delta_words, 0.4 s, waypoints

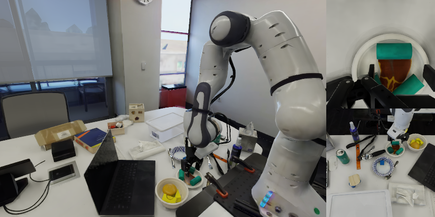R 177 610 657, 10 99 -12, -79 0 -62, 76. Camera 673, 1 36 93, 100 -3 0

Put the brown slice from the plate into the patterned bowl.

R right 3 down 50 near 2 tipaway 1 ccw 3 open 1
